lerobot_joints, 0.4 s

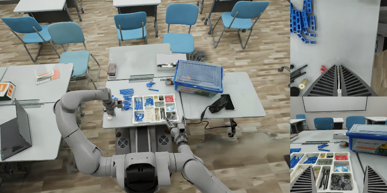R joints -167 -43 22 -164 40 -8 -35, 362 -249 158, 93 2 -37, 2 -100 -3, 119. L joints -41 31 152 -105 -66 33 -35, 471 228 30, -1 0 -100, -100 -7 1, 5. Camera -129 -33 1271, 53 -1 -85, -5 -100 -3
{"right_j1.pos": -167.4, "right_j2.pos": -43.0, "right_j3.pos": 21.5, "right_j4.pos": -164.2, "right_j5.pos": 40.1, "right_j6.pos": -7.9, "right_j7.pos": -35.1, "right_grip.pos": 99, "left_j1.pos": -41.2, "left_j2.pos": 30.7, "left_j3.pos": 152.5, "left_j4.pos": -104.7, "left_j5.pos": -66.0, "left_j6.pos": 33.1, "left_j7.pos": -35.2, "left_grip.pos": 4}

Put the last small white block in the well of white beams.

{"right_j1.pos": -167.4, "right_j2.pos": -43.0, "right_j3.pos": 21.5, "right_j4.pos": -164.2, "right_j5.pos": 40.1, "right_j6.pos": -7.9, "right_j7.pos": -35.1, "right_grip.pos": 99, "left_j1.pos": -41.1, "left_j2.pos": 26.3, "left_j3.pos": 146.0, "left_j4.pos": -103.1, "left_j5.pos": -76.1, "left_j6.pos": 41.4, "left_j7.pos": -32.7, "left_grip.pos": 3}
